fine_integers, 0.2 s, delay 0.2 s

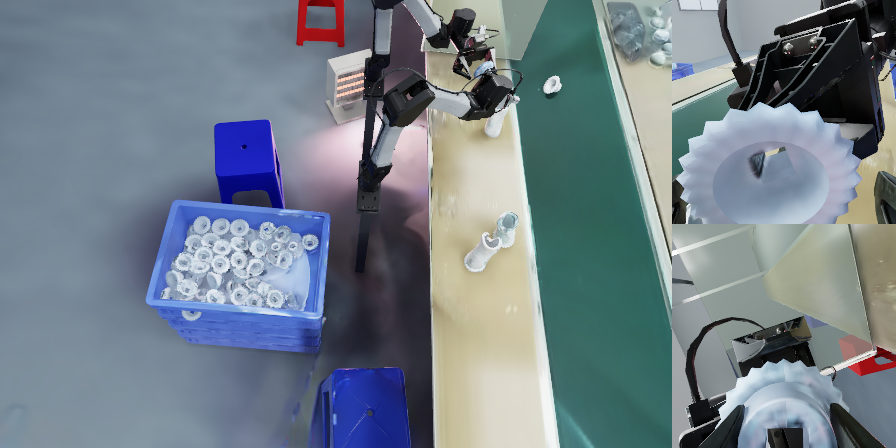R 362 65 236, 15 97 -20, -32 -14 -94, 40. L 348 86 227, 40 -92 -2, -91 -40 3, 92. Camera -53 -1111 1389, -3 46 -89, 100 7 0
36207,6521,23613,-17268,3965,971,4040,34815,8633,22719,15345,-9645,14705,9207

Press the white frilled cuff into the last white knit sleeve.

36268,6441,23567,-17265,3958,930,0,35198,8573,23770,15163,-9822,14985,3046
